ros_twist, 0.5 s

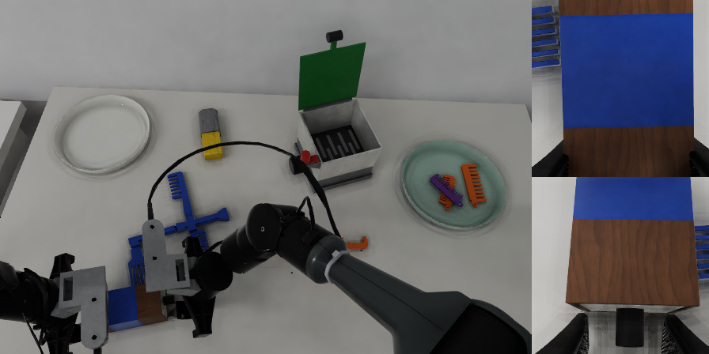R 245 184 22, -16 57 -80, 96 28 1, 41. L 214 301 33, 9 -28 -95, -96 -27 -1, 52. Camera 89 31 688, 50 4 -86, 7 -100 0

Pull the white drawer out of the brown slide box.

right_twist: {linear: {x: -0.001, y: 0.000, z: -0.001}, angular: {x: 0.00, y: 0.00, z: 0.00}}
right_gripper: {position: 0.042}
left_twist: {linear: {x: 0.000, y: 0.000, z: 0.000}, angular: {x: 0.00, y: 0.00, z: 0.00}}
left_gripper: {position: 0.011}
